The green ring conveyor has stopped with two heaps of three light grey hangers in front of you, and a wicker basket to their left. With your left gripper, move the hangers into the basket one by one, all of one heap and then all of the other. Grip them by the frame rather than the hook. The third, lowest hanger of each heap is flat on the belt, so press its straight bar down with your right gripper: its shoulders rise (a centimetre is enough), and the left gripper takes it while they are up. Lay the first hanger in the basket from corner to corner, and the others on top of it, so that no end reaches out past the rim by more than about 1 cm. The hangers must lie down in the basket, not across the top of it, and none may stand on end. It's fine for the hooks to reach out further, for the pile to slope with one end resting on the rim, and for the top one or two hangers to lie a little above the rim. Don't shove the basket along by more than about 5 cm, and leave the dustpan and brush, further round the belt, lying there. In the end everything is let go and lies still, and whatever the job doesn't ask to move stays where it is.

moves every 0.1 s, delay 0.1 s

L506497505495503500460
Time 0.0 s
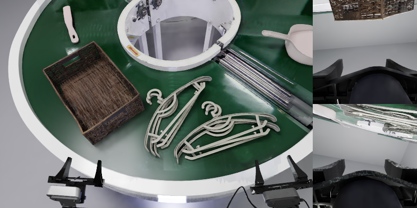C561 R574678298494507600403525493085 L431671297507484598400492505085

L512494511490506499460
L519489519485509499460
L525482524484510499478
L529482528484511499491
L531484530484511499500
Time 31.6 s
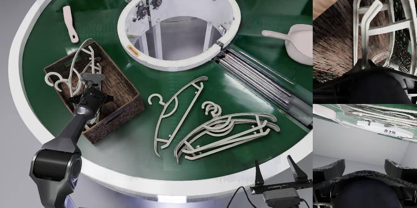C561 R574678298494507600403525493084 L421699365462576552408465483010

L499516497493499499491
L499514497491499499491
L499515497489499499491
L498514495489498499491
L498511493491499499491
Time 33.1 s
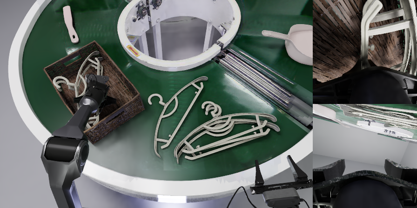C561 R574678298494507600403525493084 L421710366463586536407465490010

L499502493496499500491
L499501493496499500491
L499501493496499500491
L499501494
L499500496
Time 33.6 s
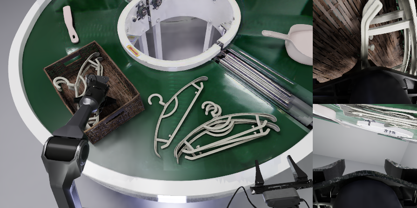C561 R574678298494507600403525493084 L421710365463586534407464491010

L500500498
L500500498
hold
hold
hold
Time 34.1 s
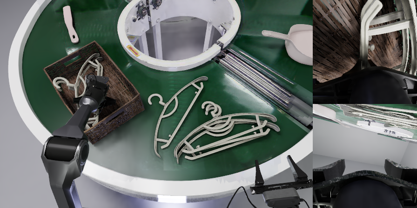C561 R574678298494507600403525493084 L420710365463587534407464491010

hold
R497499503495499503460 L501500500500500499514
R495499505491498506460 L501500500501500499510
R492495509486498510460 L504486500501500500506
R490486512485498512460 L507470502
R492477511491498510471 L507469503
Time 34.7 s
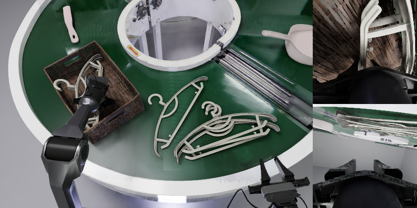C561 R573683300492522597402518488028 L421709364463587532407464490020

R492476513493500510488 L512463502503503499500
R491477515492501509500 L517461502504505499500
R491477517491501510500 L521458502505506499500
R489477520491502509500 L528460500506507498500
R489478523491504509500 L534465498508509497500
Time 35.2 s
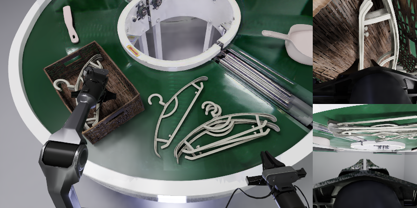C561 R570682305489540591401501487006 L426694364465587535406466492020

R488478525491505508500 L538468497508510497500
R491478520495504505500 L529477499507508498500
R491479525495506505500 L530481498506508498515
R489479531494508505500 L533481495507509497515
R491479528495507505500 L528484496506507497508
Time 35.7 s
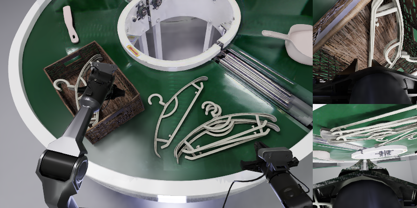C561 R565681313490553584401490495006 L438684361472585544405470498033

R490480532496509504500 L528485497507507497500
R489484536494510503500 L528486499507507497500
R487483541494512504500 L529486499507507496500
R487484543494513503500 L535485497508509495500
R487485543495513503500 L541484495508510495500
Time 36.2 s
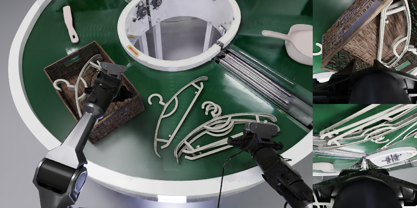C561 R559683327496565576402483509006 L448678357479584550404473505034

R488486542496514502500 L544484494508510494500
R489487541497514502500 L547489494507510495500
R490487541497515502500 L548495495505509495500
R491486540497515502500 L548499496504509495500
R493485535497514501500 L546508497502508496500
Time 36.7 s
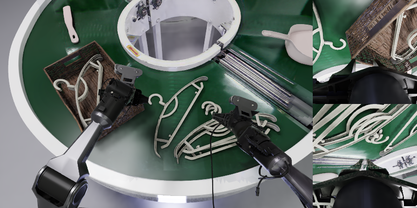C561 R551689344504574567406480528006 L464675351489583555404478515034

R494484529497513502500 L544517499501507497500
R496482525498512502500 L543523500501506498500
R495480523496511503500 L540530501500506498500
R494479523495510504500 L536535501499505499500
R493478522494509505500 L532537501499505500500
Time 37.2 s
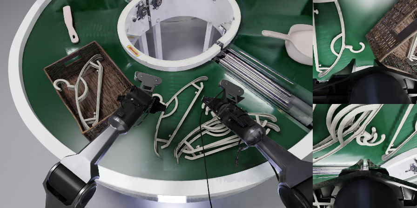C561 R545695355508582556412479543006 L478683347494585552405480522034

R492478519493506506500 L527540502499504500500
R491477517493504507500 L522542502500504500500
R490475515493502508500 L519543503501504500500
R483476515491500510500 L513540505502504500500
R477478516490498513500 L509537506502503499500
